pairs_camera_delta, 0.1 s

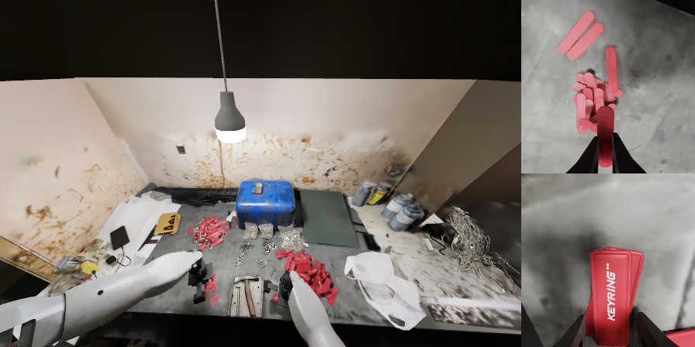R 113 619 714, -7 84 54, 25 -51 82, 36. L -271 523 709, -1 81 58, -96 16 -24, 10. Base. Camera 940, 0 -81 -58

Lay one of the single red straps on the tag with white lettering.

R: position x=-1 y=-1 z=-1 rotation rx=-0.2 ry=+0.0 rz=+0.2 grip=+1 | L: position x=+29 y=+1 z=-2 rotation rx=+0.1 ry=-3.5 rz=-2.5 grip=-4 | base forward=+0 left=+0 turn_left=+0.0
